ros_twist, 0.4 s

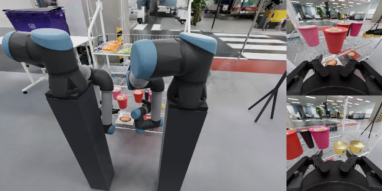R 516 -100 -467, 83 -43 -35, -46 -89 0, 85. L 463 251 -487, 81 -43 -40, -47 -88 -1, 85. Camera -466 -144 323, 82 12 -57, 14 -99 0

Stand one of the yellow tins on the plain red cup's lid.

right_twist: {linear: {x: 0.003, y: -0.012, z: -0.008}, angular: {x: 0.02, y: 0.01, z: -0.16}}
right_gripper: {position: 0.085}
left_twist: {linear: {x: -0.002, y: 0.000, z: 0.001}, angular: {x: 0.00, y: 0.00, z: 0.00}}
left_gripper: {position: 0.085}
